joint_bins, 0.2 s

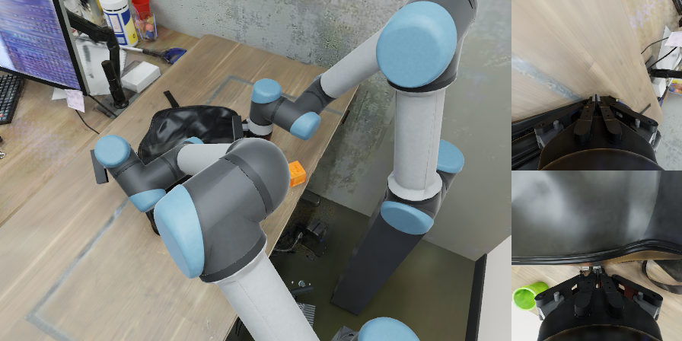R joints -189 -72 129 -151 -86 -42, 486 -175 22, 9 6 -99, 55 -84 0, 1. L joints -201 -43 83 -157 -102 -67, 789 43 50, 34 -36 -87, 59 -64 50, 1. Camera 162 474 923, 27 -54 -80, -89 -45 1

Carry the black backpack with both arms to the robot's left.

129 116 123 145 128 128 1 129 120 127 138 128 128 0
